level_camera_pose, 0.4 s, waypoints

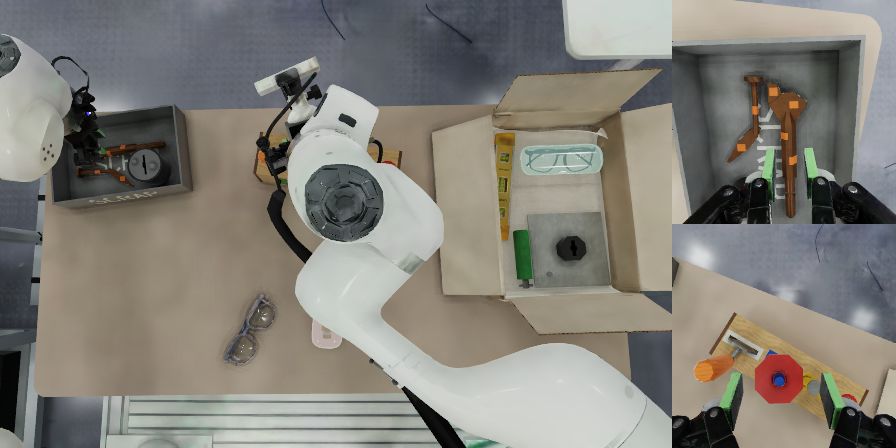R -52 670 216, -17 87 47, 93 -2 36, 71. L -480 830 256, -16 99 -2, -15 0 99, 28. Camera 904, -1 99 11, 100 1 0
R487668304483587547593498536071 L380707314484599498485500599028

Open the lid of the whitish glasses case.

R488668297479588543594505534031 L386706310484599498495501600068
